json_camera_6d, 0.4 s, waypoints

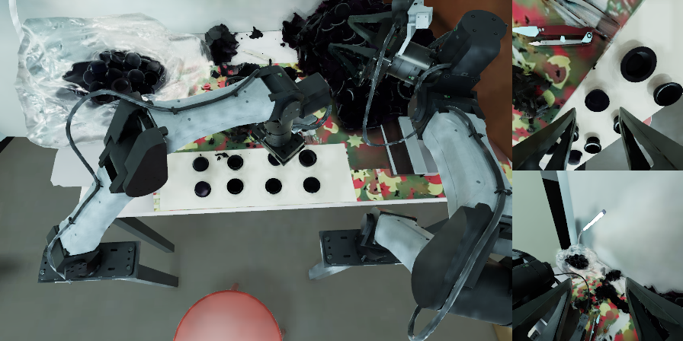R 154 -231 529, -85 -48 22, 53 -78 35, 73. L 50 -47 742, 5 34 94, 68 67 -28, 59. Camera 719, 0 -39 -92
{"right": {"position": [0.154, -0.231, 0.529], "rotation": [-0.003, -0.408, -0.913, 0.529, -0.775, 0.345], "gripper": 0.073}, "left": {"position": [0.050, -0.047, 0.742], "rotation": [0.728, -0.655, 0.203, 0.685, 0.673, -0.279], "gripper": 0.059}}

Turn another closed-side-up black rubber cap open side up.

{"right": {"position": [0.154, -0.231, 0.529], "rotation": [-0.003, -0.408, -0.913, 0.529, -0.775, 0.345], "gripper": 0.075}, "left": {"position": [-0.010, -0.056, 0.699], "rotation": [0.604, -0.738, 0.300, 0.797, 0.554, -0.242], "gripper": 0.060}}
